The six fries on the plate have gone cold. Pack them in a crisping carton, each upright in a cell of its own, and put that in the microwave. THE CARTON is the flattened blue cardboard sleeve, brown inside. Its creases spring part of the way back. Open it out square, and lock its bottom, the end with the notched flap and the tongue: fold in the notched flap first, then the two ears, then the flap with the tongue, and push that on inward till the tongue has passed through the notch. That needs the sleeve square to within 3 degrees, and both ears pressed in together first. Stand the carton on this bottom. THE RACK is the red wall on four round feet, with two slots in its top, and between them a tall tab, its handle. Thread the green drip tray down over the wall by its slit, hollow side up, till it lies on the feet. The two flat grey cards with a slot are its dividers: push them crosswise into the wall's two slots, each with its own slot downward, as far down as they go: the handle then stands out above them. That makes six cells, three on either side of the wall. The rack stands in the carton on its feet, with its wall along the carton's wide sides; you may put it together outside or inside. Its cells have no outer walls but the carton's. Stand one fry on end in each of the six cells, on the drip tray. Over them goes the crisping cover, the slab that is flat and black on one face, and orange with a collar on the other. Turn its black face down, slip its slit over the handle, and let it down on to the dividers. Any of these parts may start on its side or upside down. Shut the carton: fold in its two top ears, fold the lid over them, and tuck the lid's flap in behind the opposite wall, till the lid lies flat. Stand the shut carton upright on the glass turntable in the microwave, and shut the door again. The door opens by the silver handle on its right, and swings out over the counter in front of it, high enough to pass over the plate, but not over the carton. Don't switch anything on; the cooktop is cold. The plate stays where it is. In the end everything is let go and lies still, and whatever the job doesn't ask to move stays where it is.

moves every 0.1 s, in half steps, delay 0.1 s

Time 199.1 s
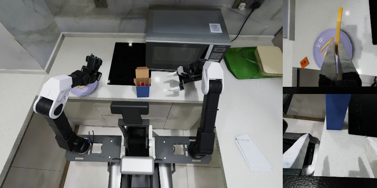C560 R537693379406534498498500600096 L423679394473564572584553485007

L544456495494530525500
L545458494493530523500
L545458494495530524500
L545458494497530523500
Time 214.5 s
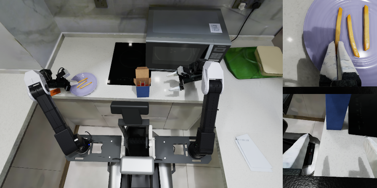C560 R537693379406534498498500600097 L382720399562564546560500420006

hold
L502502499500500500505
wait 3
L497488507504500502500
L493472511507500503500
L500444507506502506500
L508416502507506508500
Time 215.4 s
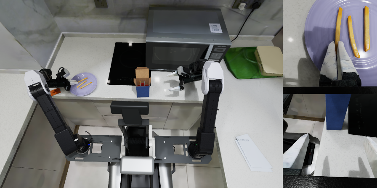C560 R537693379406534498498500600097 L382720399561564546560501420006

L533400497515514517500
L552402490518520526500
L569412482517524529500
L569422480517526529500
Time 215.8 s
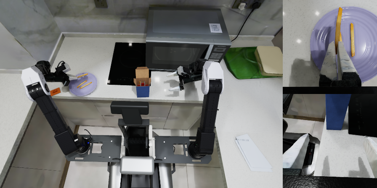C560 R537693379406534498498500600097 L389702398556569545551514415006

L568432478517526529500
L567434479517524529500
L568436481517524529500
L568438481517524529500
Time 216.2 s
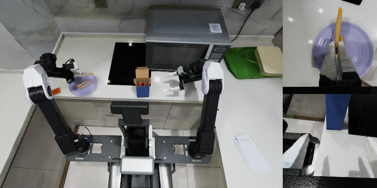C560 R537693379406534498498500600097 L402690394548576543531532410006

L569442480517526529500
L569444480517526529500
L569448480516526527500
L571450479516526527500
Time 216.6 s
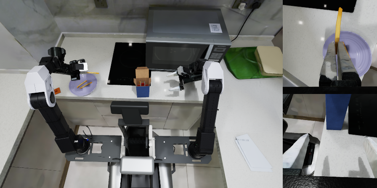C560 R537693379406534498498500600097 L413681391540580545510545411006

L569454480516526527500
L569454480516526527500
L546468487511516514500
L546468487512518516500
